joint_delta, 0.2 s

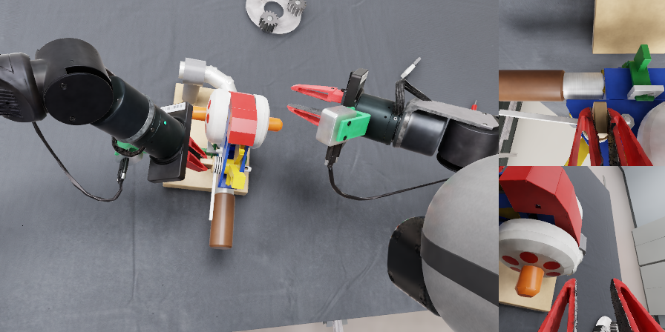R joints 25 138 -42 -71 -47 6, 408 -14 247, 49 77 -41, 66 -2 75, 22. L joints -28 130 -55 -5 51 -148, 340 124 169, -9 -62 -78, 99 -15 0, 9. Camera 153 198 700, 31 -25 -92, -10 -97 24

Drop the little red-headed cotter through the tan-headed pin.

R488467444529494385501 L501504498499497504491
